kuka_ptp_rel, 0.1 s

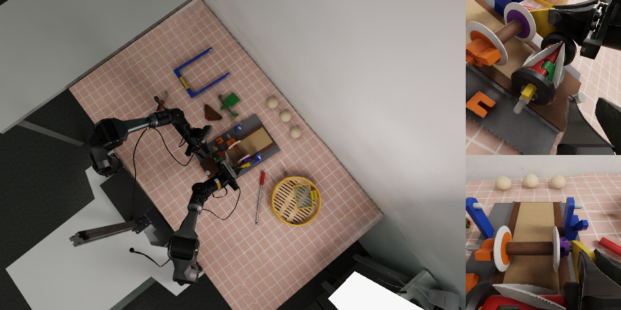R joints 41 114 -62 81 -39 -51, 447 -94 97, 86 -8 -50, -9 -100 0, 8. L joints -11 113 -76 -62 61 77, 370 46 121, 3 -79 -61, -82 -37 44, 24. Camera 341 -178 1400, 9 11 -99, 78 -63 0

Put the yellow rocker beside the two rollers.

R: PTP_REL {A1 0.32, A2 0.47, A3 -0.77, A4 0.62, A5 -0.05, A6 -0.40}
R: GRIP(0.0)
L: GRIP(24.5)
